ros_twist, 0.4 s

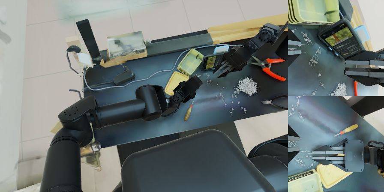R 307 -332 105, -21 46 -86, 91 42 0, 11. L 304 -256 21, 37 -79 -49, -90 -43 0, 9. Camera 152 32 748, 21 -5 -98, -24 -97 0

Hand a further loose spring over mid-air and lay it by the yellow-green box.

right_twist: {linear: {x: 0.000, y: 0.000, z: 0.000}, angular: {x: 0.00, y: 0.00, z: 0.00}}
right_gripper: {position: 0.011}
left_twist: {linear: {x: -0.010, y: 0.022, z: 0.039}, angular: {x: 0.00, y: 0.00, z: 0.00}}
left_gripper: {position: 0.010}
